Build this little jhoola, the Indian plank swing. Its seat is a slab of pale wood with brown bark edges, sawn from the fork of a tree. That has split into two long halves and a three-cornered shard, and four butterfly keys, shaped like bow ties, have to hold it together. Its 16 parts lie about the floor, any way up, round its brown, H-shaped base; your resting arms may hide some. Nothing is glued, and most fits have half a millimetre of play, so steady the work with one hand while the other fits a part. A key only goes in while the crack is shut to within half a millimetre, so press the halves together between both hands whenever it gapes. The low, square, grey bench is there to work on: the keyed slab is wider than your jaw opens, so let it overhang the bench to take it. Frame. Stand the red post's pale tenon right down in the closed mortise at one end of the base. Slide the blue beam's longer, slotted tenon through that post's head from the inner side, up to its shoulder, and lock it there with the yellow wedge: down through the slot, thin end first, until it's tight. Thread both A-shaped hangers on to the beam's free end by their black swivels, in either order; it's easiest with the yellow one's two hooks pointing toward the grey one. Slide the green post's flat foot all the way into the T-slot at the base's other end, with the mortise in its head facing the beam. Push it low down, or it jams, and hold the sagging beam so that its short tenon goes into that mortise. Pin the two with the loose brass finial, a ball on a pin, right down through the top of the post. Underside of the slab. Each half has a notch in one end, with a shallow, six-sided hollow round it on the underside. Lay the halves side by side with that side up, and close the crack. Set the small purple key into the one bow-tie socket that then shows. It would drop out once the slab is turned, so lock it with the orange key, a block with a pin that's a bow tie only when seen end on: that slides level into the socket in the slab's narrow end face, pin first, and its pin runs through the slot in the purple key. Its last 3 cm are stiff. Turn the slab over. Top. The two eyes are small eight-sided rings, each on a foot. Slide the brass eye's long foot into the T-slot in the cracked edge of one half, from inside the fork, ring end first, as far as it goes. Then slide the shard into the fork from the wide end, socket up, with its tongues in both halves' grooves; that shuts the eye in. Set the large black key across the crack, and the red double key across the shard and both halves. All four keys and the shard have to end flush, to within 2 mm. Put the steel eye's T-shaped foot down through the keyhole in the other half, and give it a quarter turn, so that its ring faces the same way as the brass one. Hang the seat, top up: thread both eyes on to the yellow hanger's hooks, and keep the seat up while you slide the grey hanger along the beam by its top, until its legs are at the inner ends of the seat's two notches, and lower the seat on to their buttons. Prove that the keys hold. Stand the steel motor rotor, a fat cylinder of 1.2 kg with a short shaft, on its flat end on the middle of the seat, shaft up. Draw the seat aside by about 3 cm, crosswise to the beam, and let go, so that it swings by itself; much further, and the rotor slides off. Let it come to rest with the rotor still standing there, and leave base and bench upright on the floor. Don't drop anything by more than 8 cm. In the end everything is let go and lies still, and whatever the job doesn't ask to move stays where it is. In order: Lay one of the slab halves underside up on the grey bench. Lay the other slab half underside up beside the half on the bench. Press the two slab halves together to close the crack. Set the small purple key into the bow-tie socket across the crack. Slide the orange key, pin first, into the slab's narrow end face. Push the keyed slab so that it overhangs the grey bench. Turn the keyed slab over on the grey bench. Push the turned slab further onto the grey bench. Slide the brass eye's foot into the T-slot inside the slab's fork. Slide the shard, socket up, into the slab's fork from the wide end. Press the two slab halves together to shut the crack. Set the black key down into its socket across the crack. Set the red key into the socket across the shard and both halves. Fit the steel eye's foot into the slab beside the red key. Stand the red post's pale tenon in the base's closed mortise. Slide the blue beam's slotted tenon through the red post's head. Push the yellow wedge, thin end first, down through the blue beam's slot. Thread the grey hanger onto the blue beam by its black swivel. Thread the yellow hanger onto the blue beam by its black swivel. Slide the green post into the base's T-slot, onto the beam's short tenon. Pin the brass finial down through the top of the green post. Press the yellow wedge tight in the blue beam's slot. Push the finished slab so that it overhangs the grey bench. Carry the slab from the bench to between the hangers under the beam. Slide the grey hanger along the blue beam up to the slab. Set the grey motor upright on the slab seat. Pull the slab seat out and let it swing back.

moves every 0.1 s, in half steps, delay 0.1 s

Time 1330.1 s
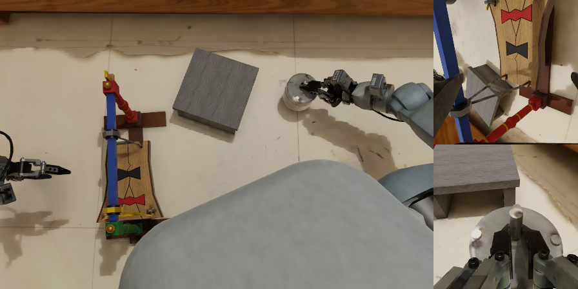C578 R562766353421551534539500592010e634662268 L408731282569572498428569499101e386600245

R466490430502486501491e511490470
R468490432501488503491
R466492430499488502491
R468492431499488502490
